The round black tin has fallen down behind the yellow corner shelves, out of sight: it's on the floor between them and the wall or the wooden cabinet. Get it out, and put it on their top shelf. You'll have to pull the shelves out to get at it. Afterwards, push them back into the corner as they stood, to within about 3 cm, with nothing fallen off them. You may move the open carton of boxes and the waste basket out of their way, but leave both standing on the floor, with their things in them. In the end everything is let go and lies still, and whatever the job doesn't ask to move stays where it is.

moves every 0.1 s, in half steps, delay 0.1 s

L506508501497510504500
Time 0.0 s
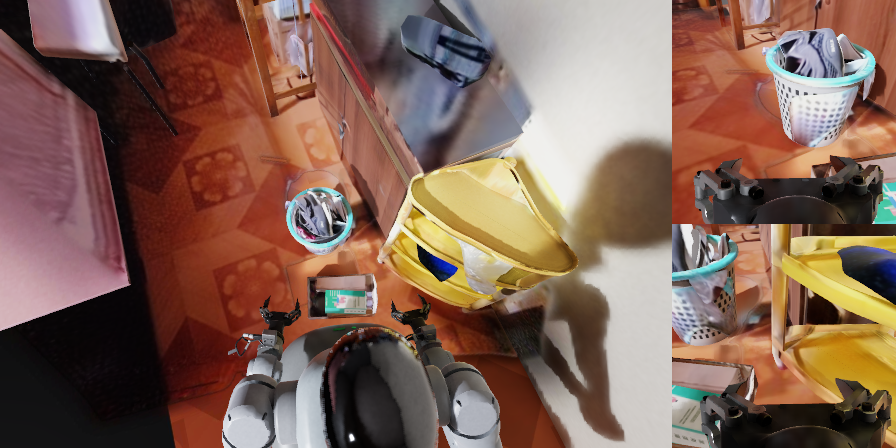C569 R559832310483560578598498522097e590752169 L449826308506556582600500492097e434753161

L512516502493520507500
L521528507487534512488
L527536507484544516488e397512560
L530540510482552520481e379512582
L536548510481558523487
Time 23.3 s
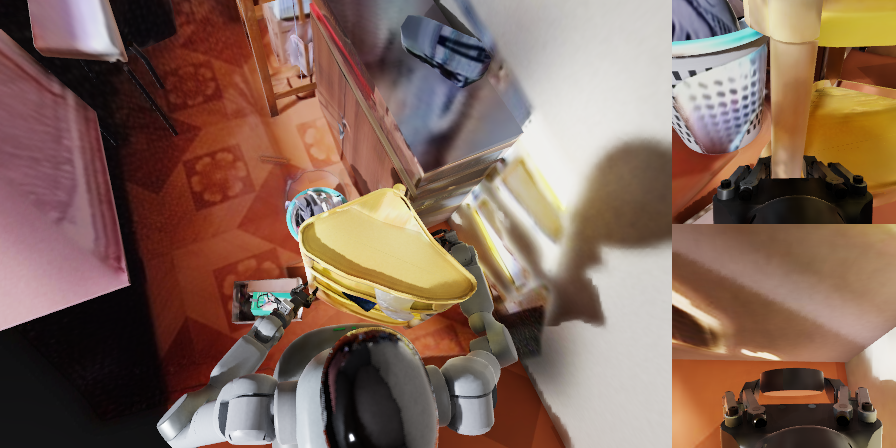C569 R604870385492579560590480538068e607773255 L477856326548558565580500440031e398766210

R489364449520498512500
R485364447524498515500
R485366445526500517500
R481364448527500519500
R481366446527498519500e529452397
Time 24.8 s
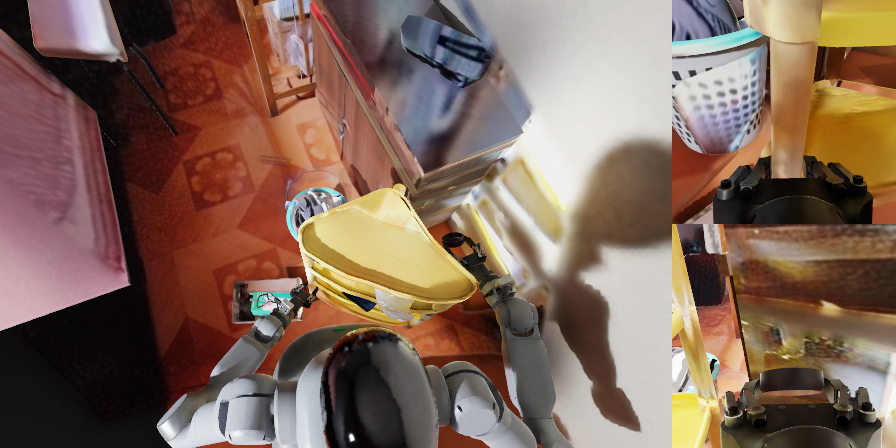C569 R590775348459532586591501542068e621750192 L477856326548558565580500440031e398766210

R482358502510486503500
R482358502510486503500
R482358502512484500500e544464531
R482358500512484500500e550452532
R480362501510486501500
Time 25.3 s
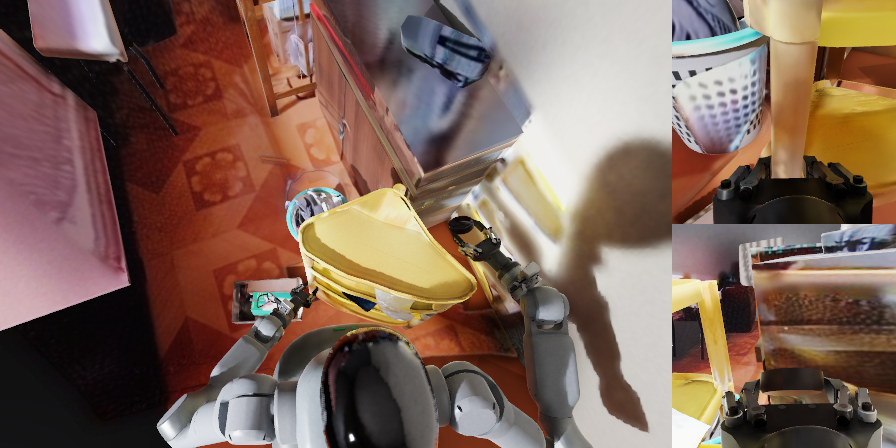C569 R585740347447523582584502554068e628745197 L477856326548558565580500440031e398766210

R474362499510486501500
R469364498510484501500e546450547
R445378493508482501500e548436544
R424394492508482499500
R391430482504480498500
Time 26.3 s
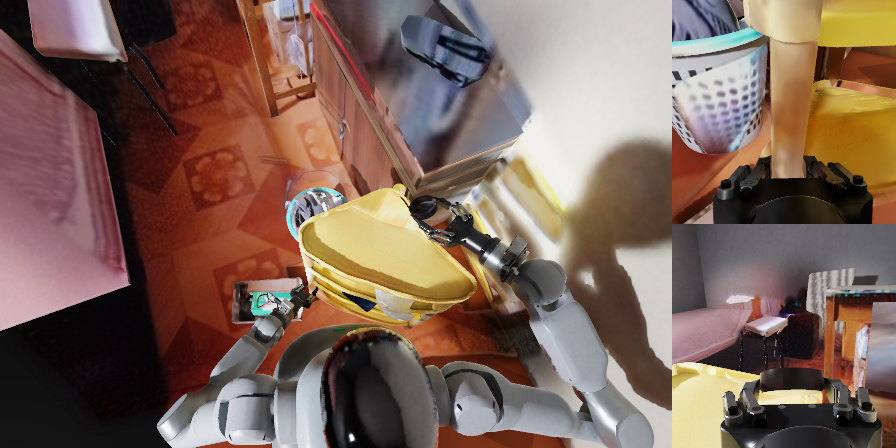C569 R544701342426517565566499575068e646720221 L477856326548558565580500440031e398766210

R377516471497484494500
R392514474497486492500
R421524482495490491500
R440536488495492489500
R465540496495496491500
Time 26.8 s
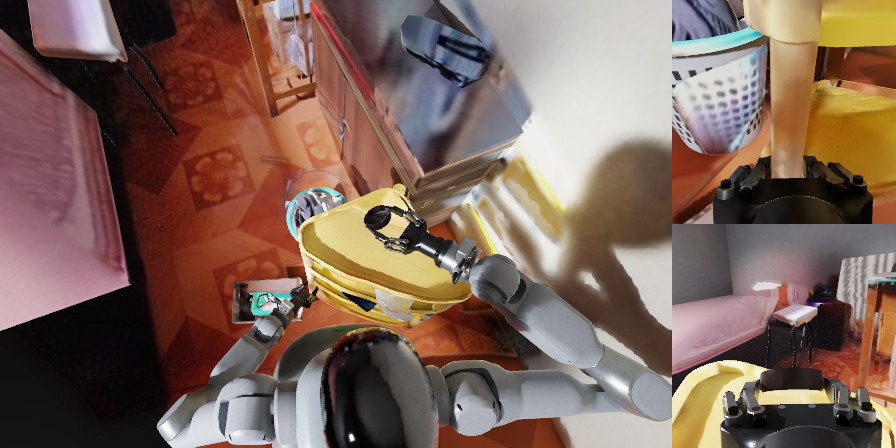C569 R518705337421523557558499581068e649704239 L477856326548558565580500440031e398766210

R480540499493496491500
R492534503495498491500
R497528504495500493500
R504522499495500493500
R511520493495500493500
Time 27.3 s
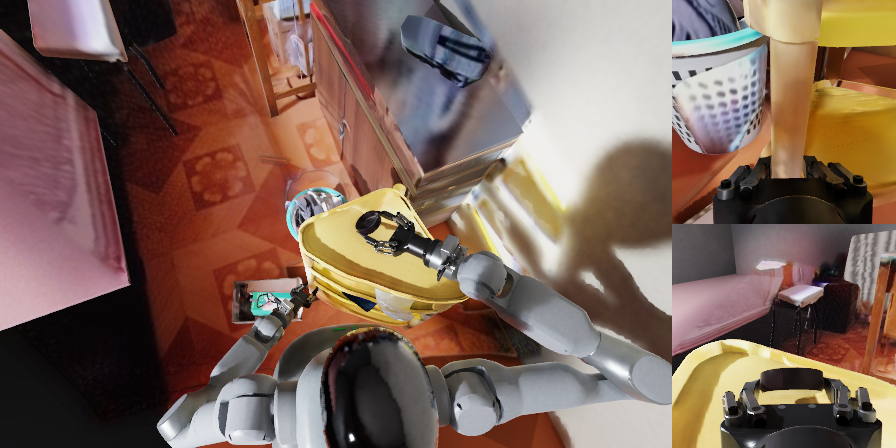C569 R514713337422532554556499583068e648698245 L477856326548558565580500440031e398766210

R513514492495500493500
R513518492493502489500
R509516493493500491500
R507514495495500493500
R504510498
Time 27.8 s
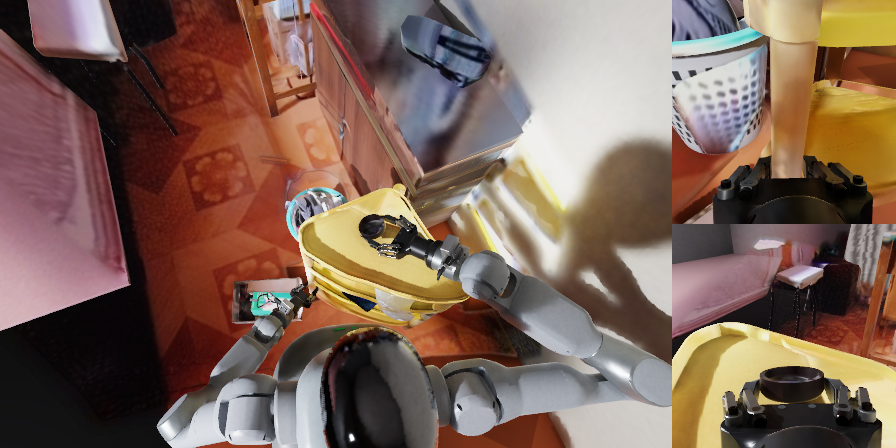C569 R517717335425540552556499583068e648698245 L477856326548558565580500440031e398766210

R502506498
R502504498
hold
hold
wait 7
R498500500500500500522
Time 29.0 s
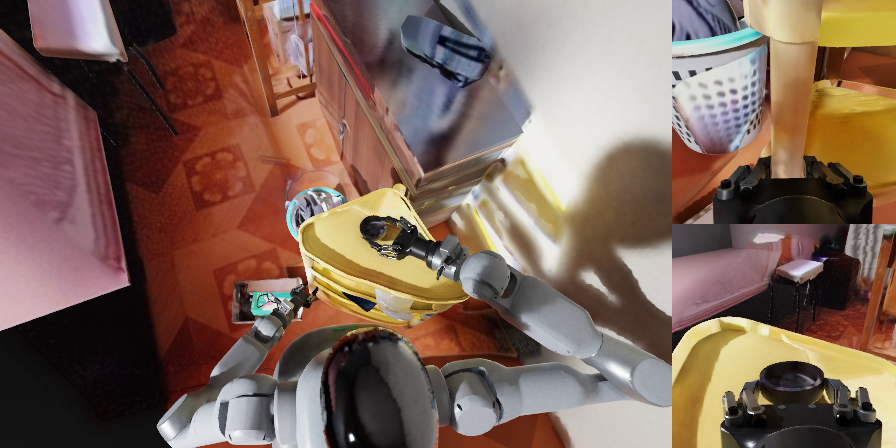C569 R517718335425542552557499582068e648698245 L477856326548558565580500440031e398766210

R498500500500500500522
R500498502500500500517
R500498502500500502505
hold
hold
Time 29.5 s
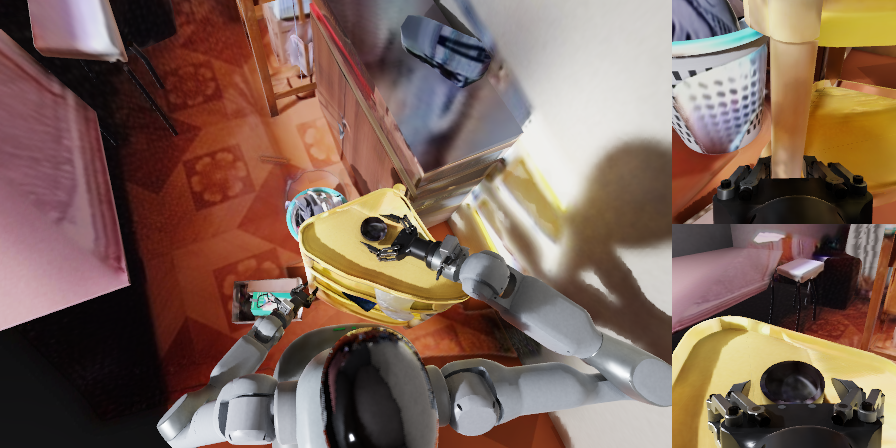C569 R517718334425542552556499583089e648699244 L477856326548558565580500440031e398766210

hold
R506476497507500507500
R511456495512500515500
R537436493517502524500
R560426496520506528500
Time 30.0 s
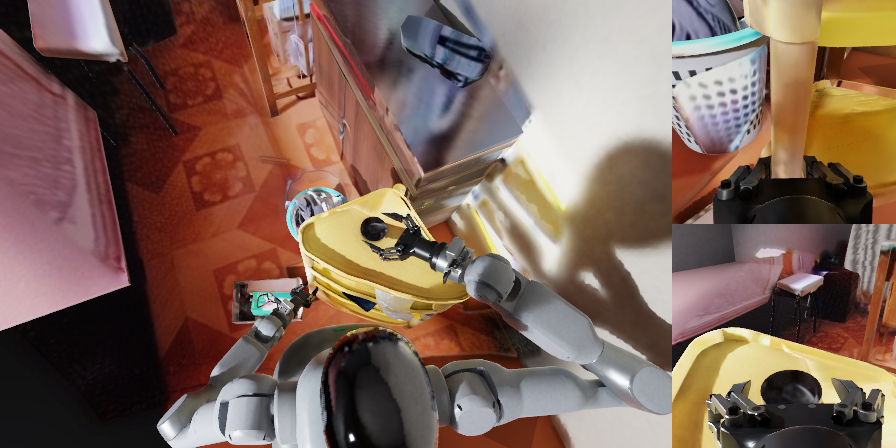C569 R519713334422534553556498583089e648704239 L477856326548558565580500440031e398766210

R601450513513512521500
R626476524507514511500
R644486536505520507500
R645490534503520508500
R643492532503518508500e477520430
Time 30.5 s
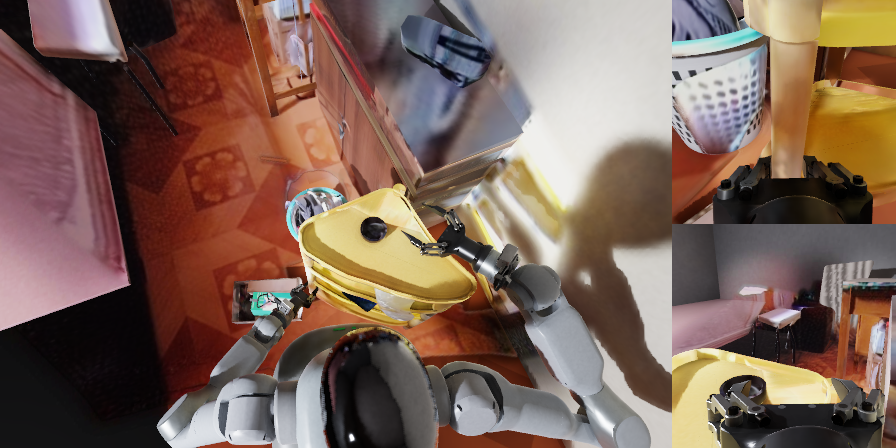C569 R545704337424519563563498577089e644724217 L477856326548558565580500440031e398766210

R643492534505518505500e482500440
R640512526502518504500
R635534519500520502500
R611576504496520501500
R583602489494516499500e466494426
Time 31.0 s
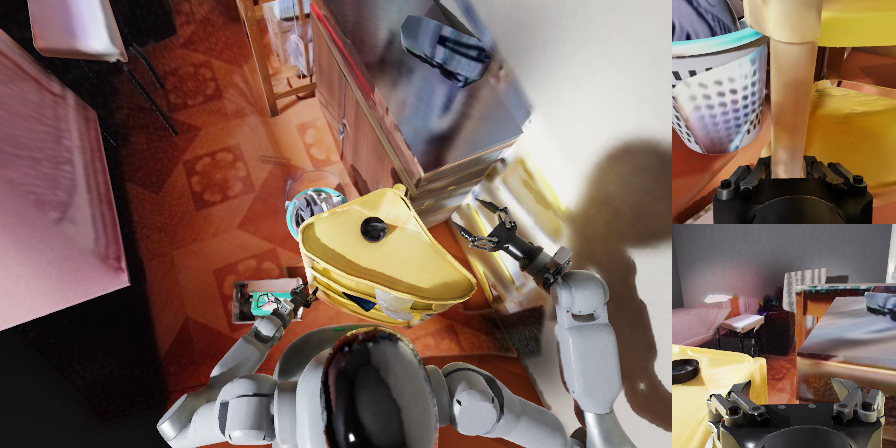C569 R579709343434516573574498567089e638728202 L477856326548558565580500440031e398766210

R554626477492514497500e466486426
R537634473489512495500
R526636468487510496500
R526634468489512495500
R526634470489512495500
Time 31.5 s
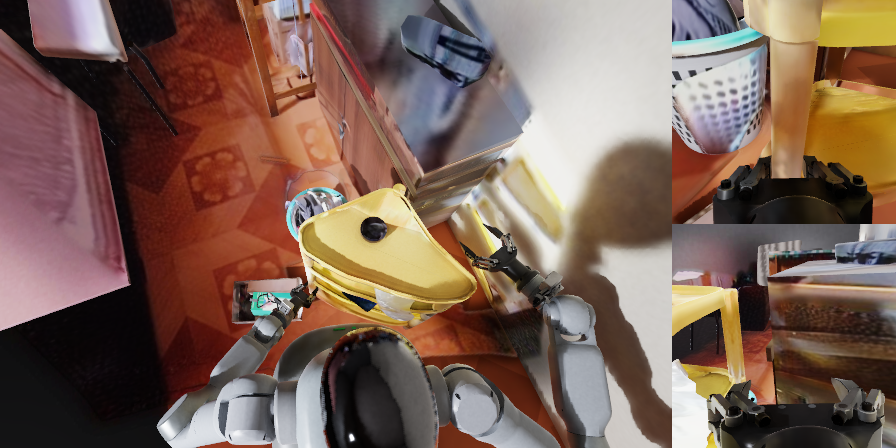C569 R591740337444525579581498559089e630727187 L477856326548558565580500440031e398766210

R524636469487512496500
R524634467487510496500e474510473
R521634461489508495500e475514475
R518628451490506497500
R512628440490504497500
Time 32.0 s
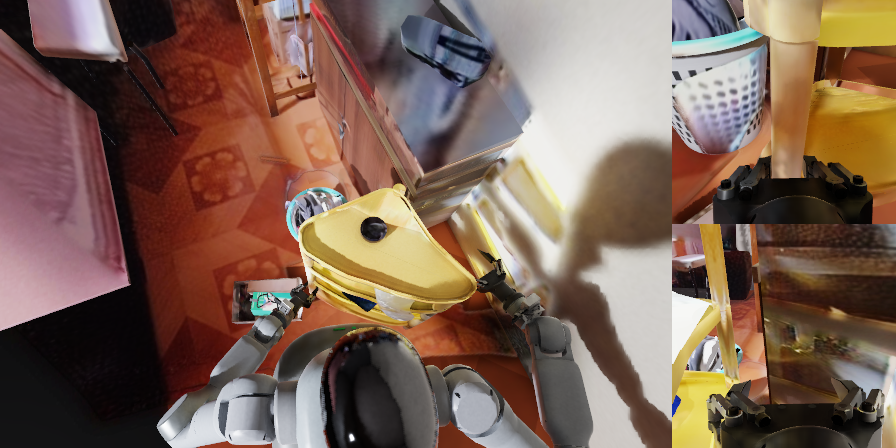C569 R597773329452534581585498552089e624728179 L477856326548558565580500440031e398766210

R506622425489500495495
R499616413487496496495
R494608408487494496492
R494604404489492495494
R494604402489492495491
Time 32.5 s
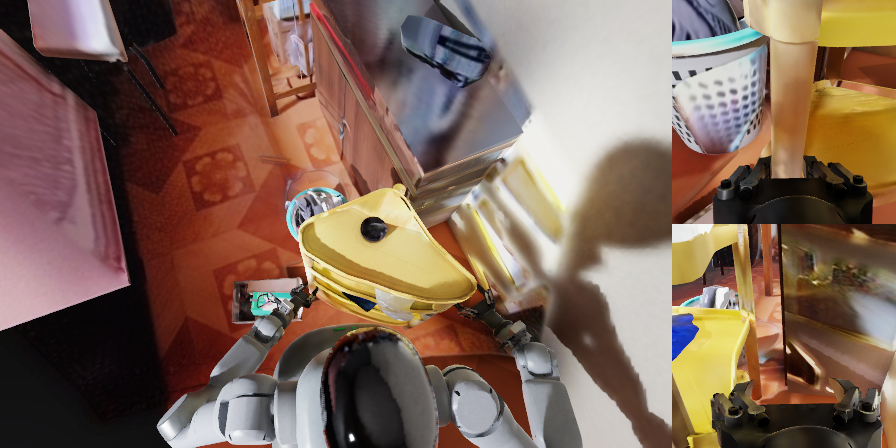C569 R597802309451544576583497555083e619726173 L477856326548558565580500440031e398766210

R494604402489492495494
R482602406490492497491
R472604407490494497494
R435592432494496499500
R406580456
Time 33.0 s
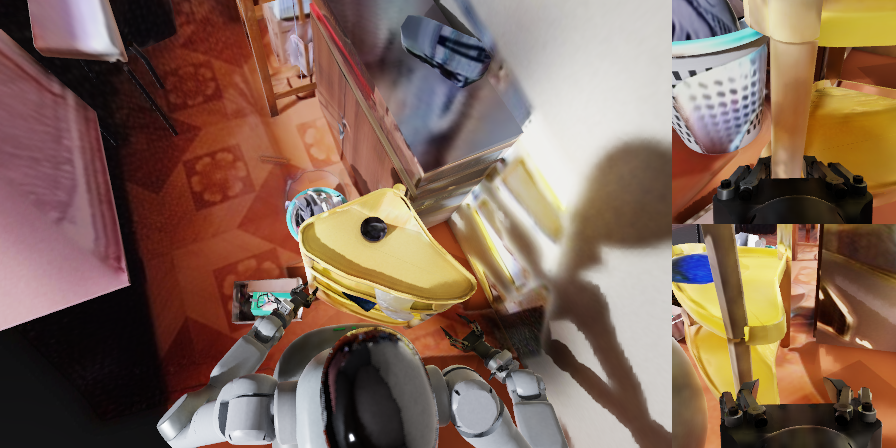C569 R592828286448552568579498562072e614727170 L477856326548558565580500440031e398766210

R395554495
R402538523
R423518546500500502495
R442508550500500502495
R459502546
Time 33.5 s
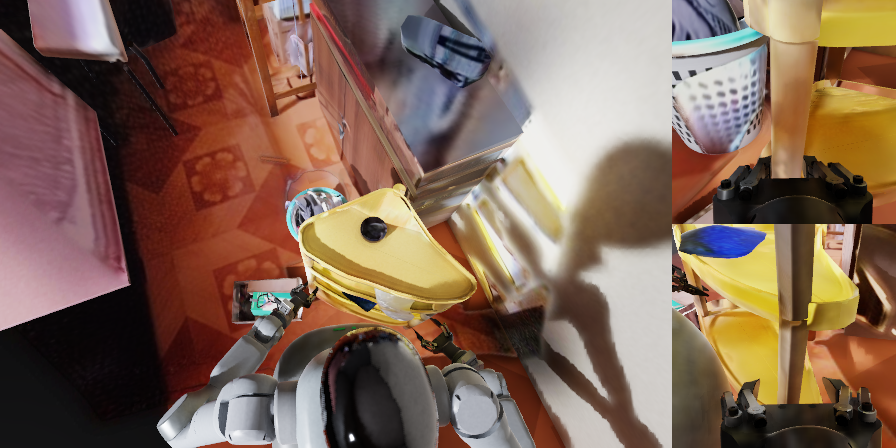C569 R571840289448553567579499562069e608738169 L477856326548558565580500440031e398766210

R467500539
R477500525
R484498518
R493502509
R497500504
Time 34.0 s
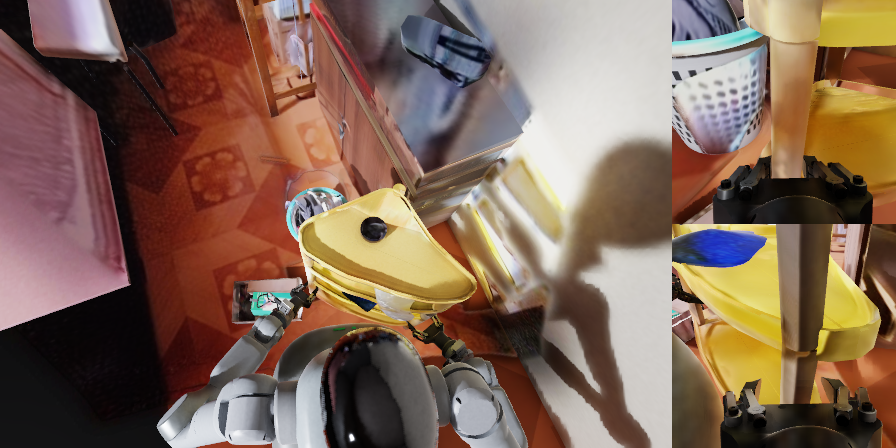C569 R565840296448552567579499562067e607744172 L477856326548558565580500440031e398766210

hold
hold
hold
R500500502500500498460
R500500500500500498460
R498498500500500500460
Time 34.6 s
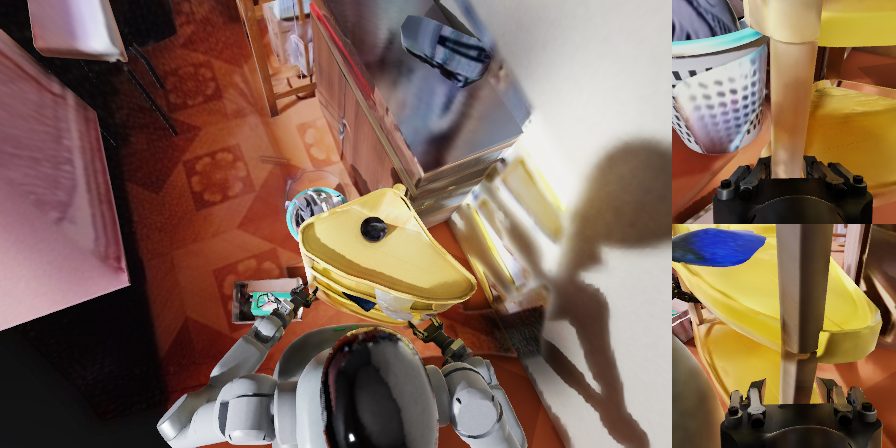C569 R565840296448552567579499562047e607744173 L477856326548558565580500440031e398766210

R500500500500500500463
R498500498500500500470
R498500498500500500470
R498500498500500500470
R505494505 L504492503
R509488511 L509482509
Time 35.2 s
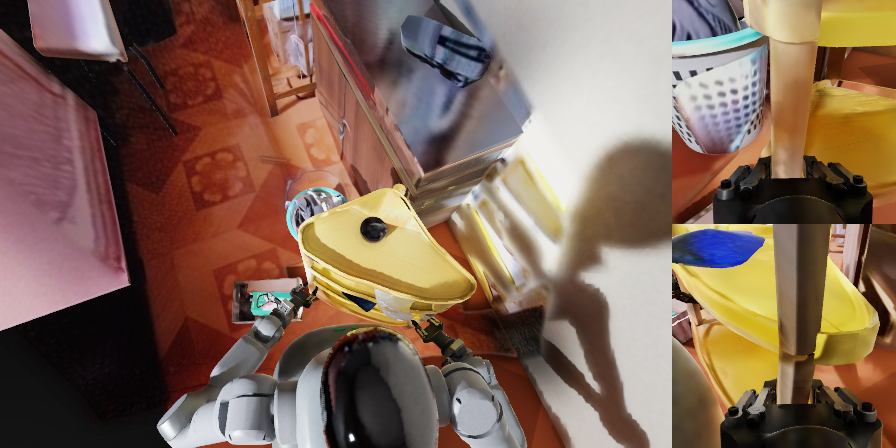C569 R565840296448552568579499561031e607744172 L477856326548559565580500441031e398766210

R521486507500502500490 L524478513500504500490
R533484504502506500490 L538474517502508498490
R548490496502510498490 L555474521503510496490
R556492493504512498490 L566476524505512495490
R564494494504514498490 L574476529506512497490
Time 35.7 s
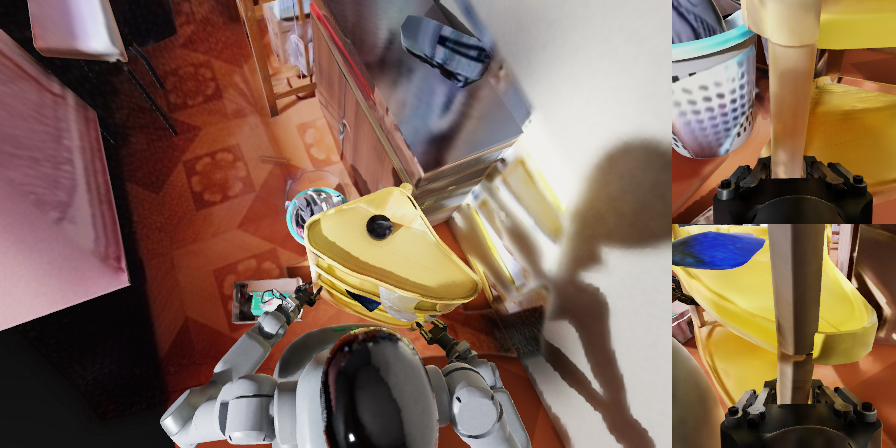C569 R570839294450553568581501559031e607741171 L482856327550561561578499437030e400768213

R568494495504514498490 L580476530506512497490
R571492501504512498490 L581476534505510495490
R569492505504510498490 L579478534503510496490
R570494511504510498490 L577476535503508496490
R570494513502508498490 L577476537505508495490
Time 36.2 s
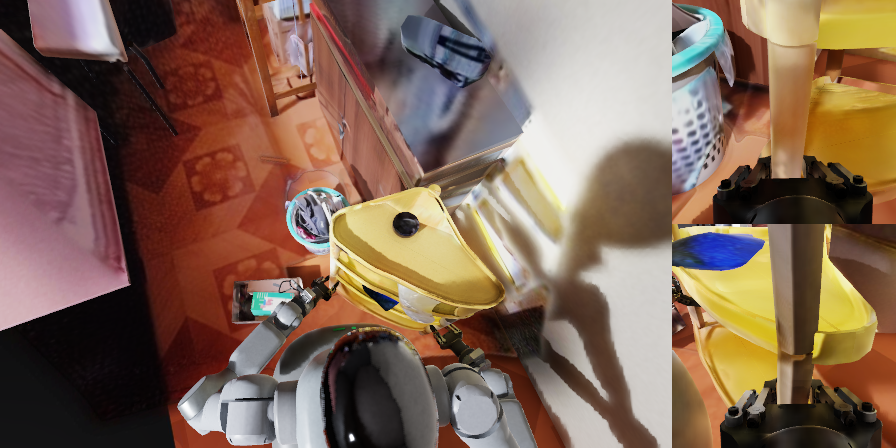C569 R583839291456553573586500551031e606738169 L499855332555561557572500431030e407774221

R573494519502506498490 L579478536505506495490
R573494521501506496490 L577478537504506498490e550528532
R572494525503506496490 L576478539504504498490
R570494529504504498490 L574476541503504496490
R573494533 L574478541503504496490
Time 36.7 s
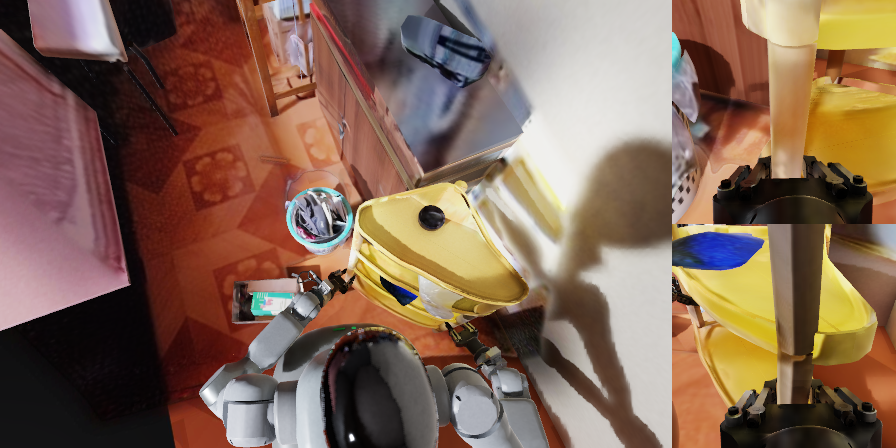C569 R598839294459553575588501547031e610738171 L516855338558561555569500428030e419781229

R575494535 L574476541505504495490
R575494537501504496490 L574478541505502495490
R576494539501504496490 L574478543
R574492543 L574478545
R574492543 L572478543
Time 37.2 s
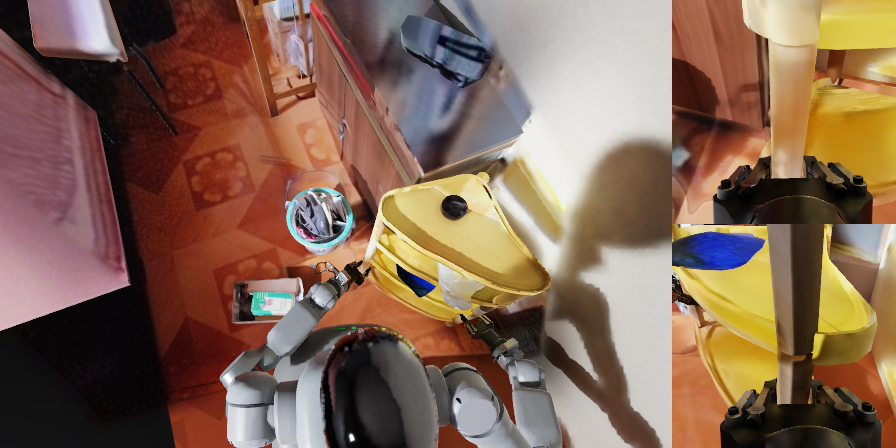C569 R613839301460553575589501546031e616741178 L531855346559560554568499427031e430785238

R574492545 L570478543
R574492545 L570478545e540496559
R568492544 L566480542e534492560
R559494539 L557482539
R544496533 L542486531
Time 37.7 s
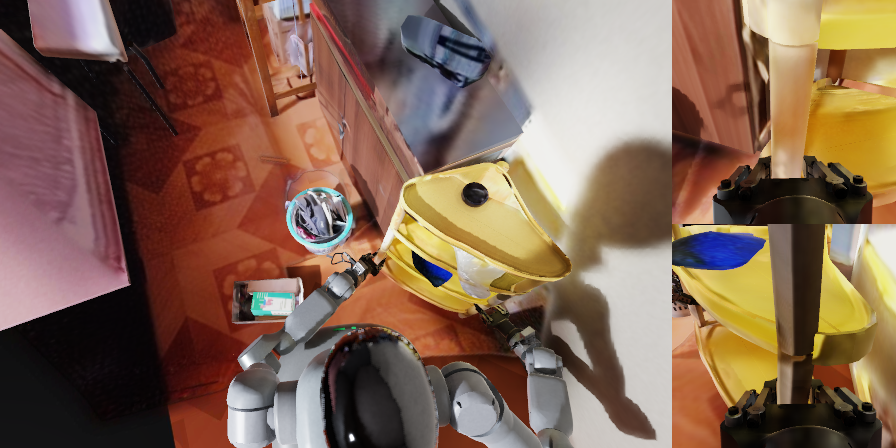C569 R627839309460553575588500547031e622744187 L545855355559560554568499427031e441785250

R534496528 L532488528
R514500518 L515496520e502490532
R502504514 L504504514e490490532
R497502508 L499504506
R501498506
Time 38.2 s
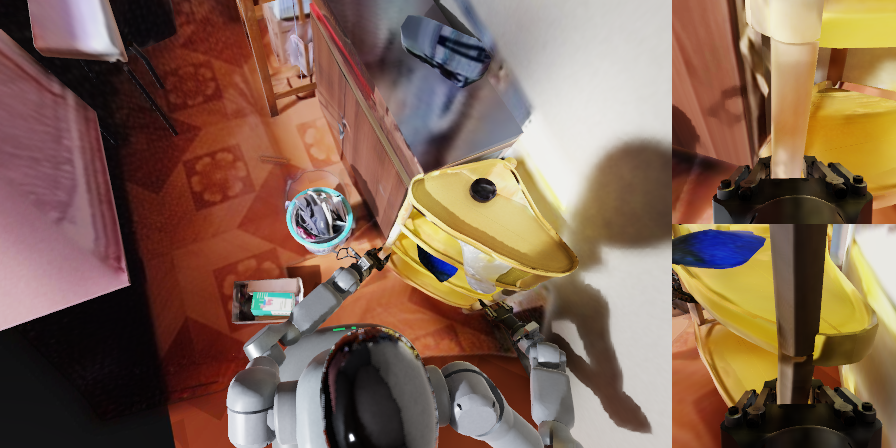C569 R631840313461553576589500546031e624746191 L550855360560558555568500427031e444783256

R501498506
R501498506
R501498506
R501498506
R501498504
R501498504
R501498504502500500535 L500502498500502502535
R501498504502500500535 L500502498500502502535
R502500504500502500531 L502500498500502500531
R504500499500502500512 L510494497500504498512
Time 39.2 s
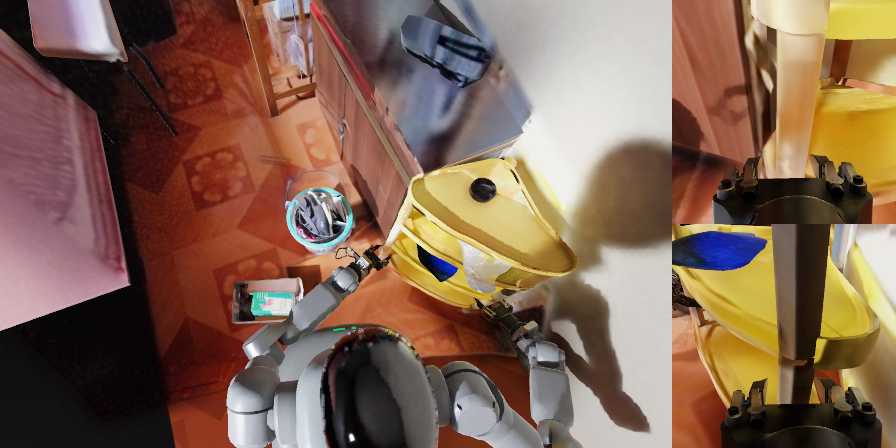C569 R631840314461552576589499546058e623746191 L548856360559559555568500427058e443783257

L508494497
L504496499
hold
hold
R506500487500500500506 L493492491500500500505
R511498476500500500506 L482488482500500500505
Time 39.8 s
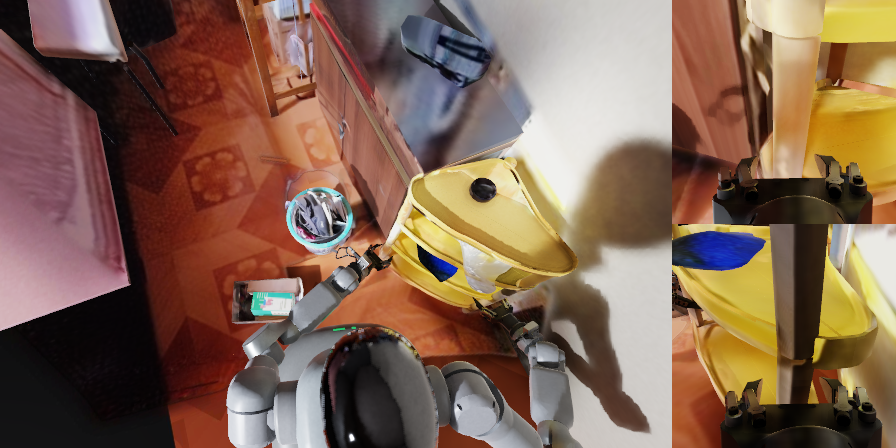C569 R631839314462552576589499546065e623746191 L549855360560558555567500426065e442783256

R523498457 L465482466
R527494446 L454474457
R533496439 L452468456e431492466
R533494441 L456464457e434488470
R528496452 L465470462
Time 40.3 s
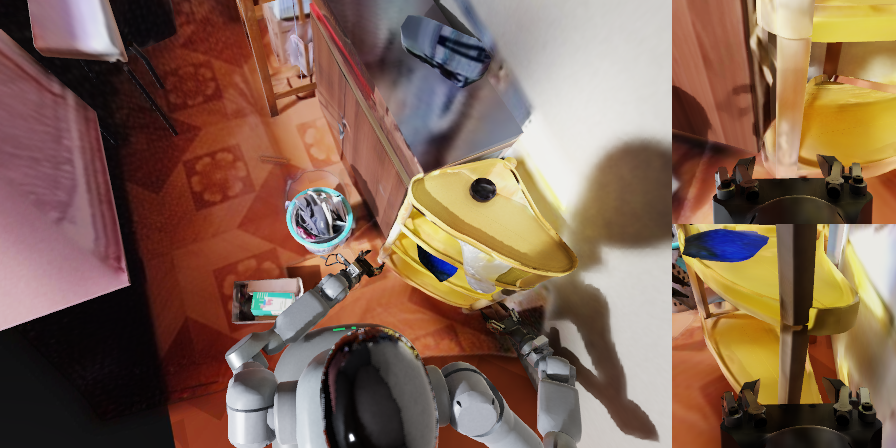C569 R637838302461552576589499546070e622742186 L539850351560559555568500426069e430783250

R523498461 L475476465
R517498474 L483482478
R514498480 L484488486
R505498493 L491494493
L496500499
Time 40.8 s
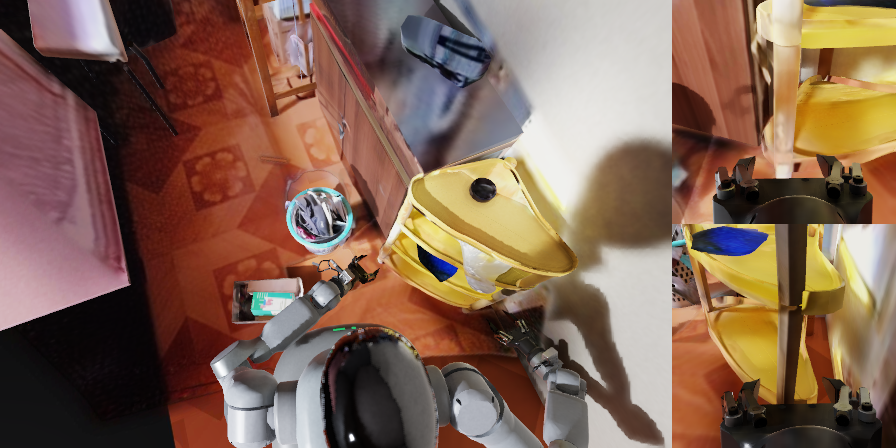C569 R641838294462552576589499546070e622740184 L533846345560558555567500426069e422781244

hold
hold
hold
hold
hold
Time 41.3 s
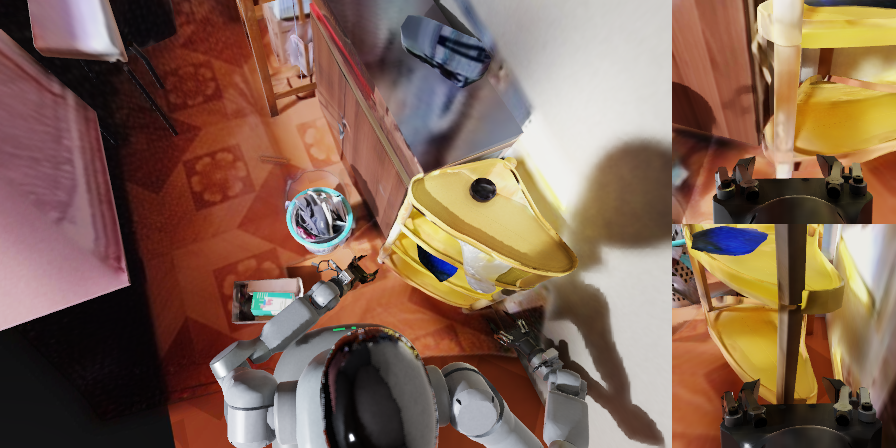C569 R641838294462552576589499546070e622740184 L533846345560558555567500426069e422781244

hold
hold
hold
hold
hold
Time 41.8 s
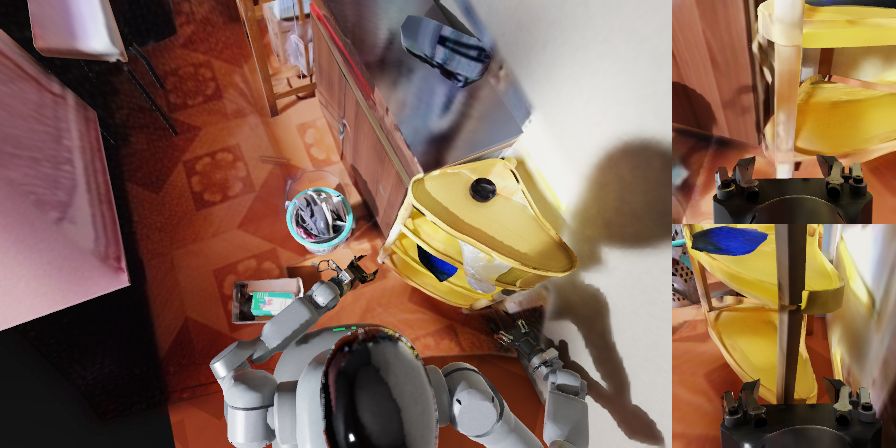C569 R641837294462552576589499546070e622740184 L533846345560558555567500426069e422781244

hold
hold
hold
hold
hold
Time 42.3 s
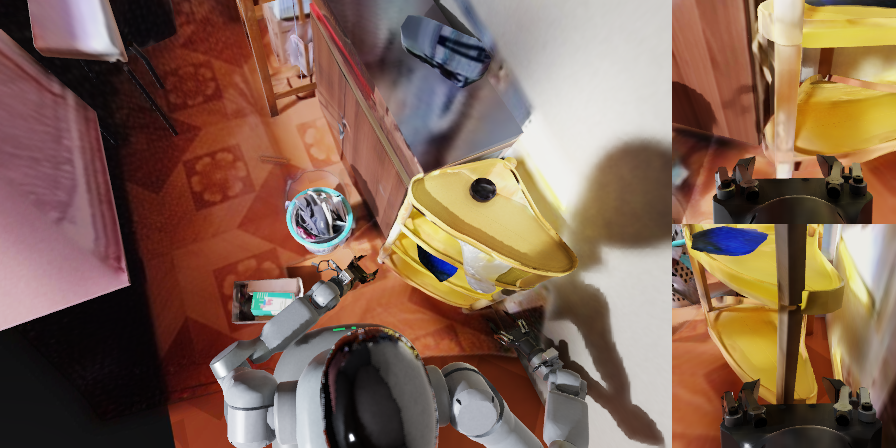C569 R641837294462552576589499546070e622740184 L533846345560558555567500426069e422781244

done
